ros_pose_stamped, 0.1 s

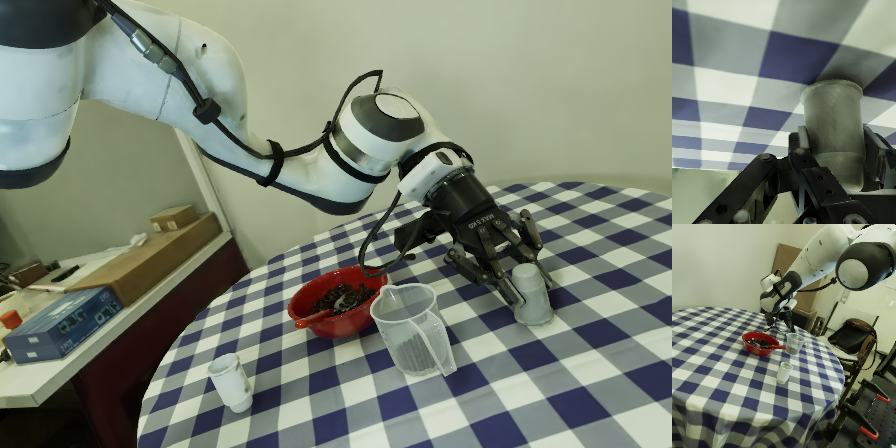R 628 -258 42, -39 -54 -75, 80 -60 2, 40. Camera 122 -389 362, 76 57 -30, 48 -82 -32
pose: {position: {x: 0.6285, y: -0.2580, z: 0.0420}, orientation: {x: 0.837, y: 0.416, z: -0.313, w: 0.166}}
gripper: {position: 0.0399}

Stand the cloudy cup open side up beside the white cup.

pose: {position: {x: 0.6249, y: -0.2614, z: 0.0809}, orientation: {x: 0.864, y: 0.442, z: -0.217, w: 0.109}}
gripper: {position: 0.0000}
